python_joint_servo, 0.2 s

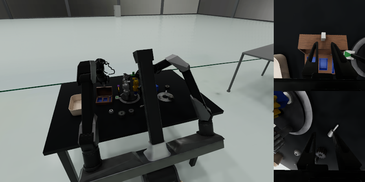R joints 51 106 -89 37 -24 88, 328 -55 70, 23 16 -96, -70 -66 -28, 30. L joints -19 108 -110 31 9 0, 526 209 128, 56 -11 -82, -19 -98 0, 24. Camera -512 246 680, 81 -25 -53, -29 -96 0
right.servo_j([0.889, 1.855, -1.551, 0.641, -0.424, 1.545])
right.gripper.move(0.030)
left.servo_j([-0.325, 1.883, -1.927, 0.545, 0.162, -0.003])
left.gripper.move(0.024)

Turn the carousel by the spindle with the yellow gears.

right.servo_j([0.948, 1.866, -1.505, 0.579, -0.570, 1.487])
right.gripper.move(0.035)
